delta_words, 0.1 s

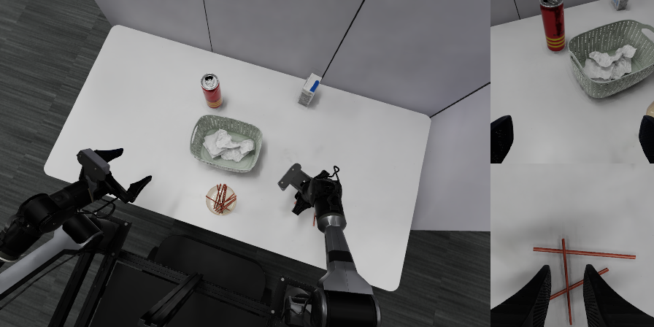R 175 868 103, 0 99 11, 62 -9 78, 24. L -289 718 152, 53 62 58, 75 -1 -67, 99. Camera 945, 0 98 22, 100 0 0

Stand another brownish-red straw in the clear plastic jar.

R right 12 down 6 near 10 tipnear 5 ccw 3 close 1 L right 0 open 1
